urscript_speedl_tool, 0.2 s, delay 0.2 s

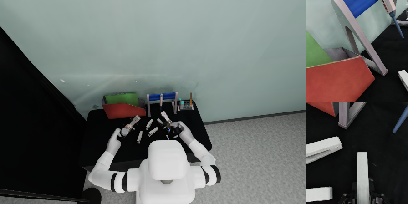R 71 1206 670, -40 71 58, 82 -1 58, 20. L -186 1124 672, 30 47 83, 74 44 -51, 45. Camera 1247, -2 79 62, 100 2 0

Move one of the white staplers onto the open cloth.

speedl(in_tool([0.029, 0.000, -0.034, 0.01, -0.02, -0.01]), a=5) # right
rq_move(255) # right
speedl(in_tool([0.000, 0.000, 0.000, 0.00, 0.00, 0.00]), a=5) # left
rq_move(93) # left
